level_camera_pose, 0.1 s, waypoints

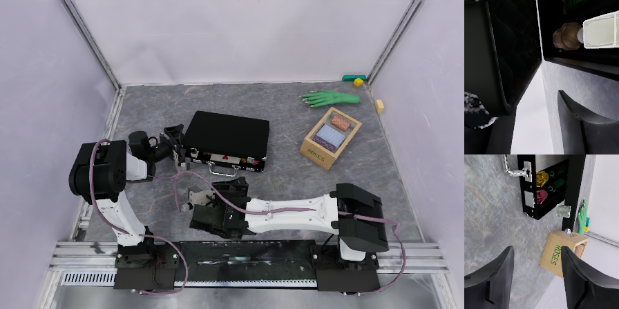R -2 722 297, -6 57 82, 13 -81 57, 49. L -213 781 544, 74 23 64, -14 97 -19, 42. Camera 859, -2 87 50, 100 3 0
R500681324494557582513419557049 L447695386574523564486597481042

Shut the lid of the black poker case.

R500681324493557582513419558050 L444697382574525563485597479040
